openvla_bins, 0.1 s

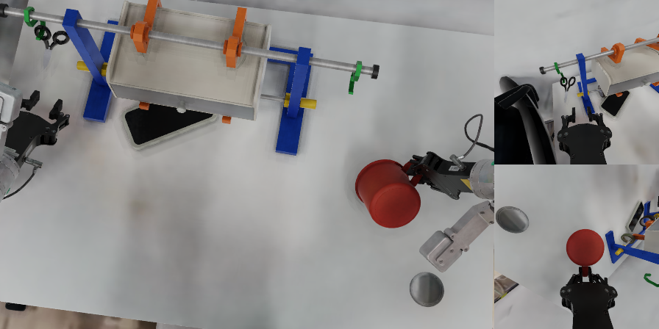R 276 16 1021, -43 -3 90, -70 -61 -36, 14. L -317 -94 998, 23 -68 69, 94 35 3, 31. Camera 1100, 0 -26 -97

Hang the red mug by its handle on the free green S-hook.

122 122 125 144 129 111 0 128 128 128 128 128 128 114
